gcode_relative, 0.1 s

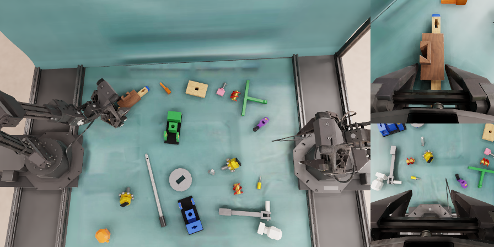R 2 -308 266, 1 54 -84, 100 -1 0, 70. L 216 241 19, 47 -54 -70, -75 -66 1, 48. Camera -159 -6 1039, 28 2 -96, 1 -100 -1

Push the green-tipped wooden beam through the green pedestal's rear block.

T2 G91 G1 X-0.8 Y-0.2 Z0.4 A0.0 B0.0 C0.0 S47.2
